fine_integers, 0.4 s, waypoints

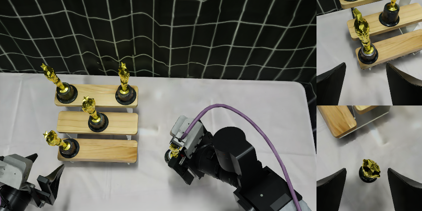R 191 -45 103, 47 71 -53, 83 -56 -1, 65. L 169 243 145, 87 -38 -32, -40 -92 -1, 63. Camera 51 5 815, 34 -1 -94, -4 -100 0
19140,-4470,10334,-21242,-11159,-11720,6545,16917,24329,14533,23253,-4894,16745,6321

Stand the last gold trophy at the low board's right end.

19265,-4444,10698,-21142,-11160,-11908,6680,16936,24317,14538,23233,-4857,16662,6448
